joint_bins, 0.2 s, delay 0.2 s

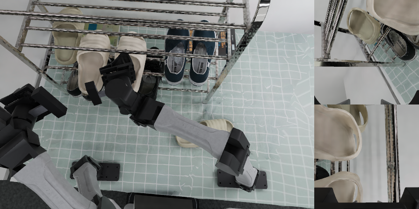R joints 66 123 113 -3 42 -76, 371 166 311, 91 38 -17, 19 -2 98, 36. L joints 45 50 68 -53 28 87, 213 462 313, 84 19 -51, -38 -46 -80, 54. Camera 23 48 915, 30 1 -96, 5 -100 0

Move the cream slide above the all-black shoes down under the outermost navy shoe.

126 130 131 127 128 128 124 128 128 128 128 128 128 187
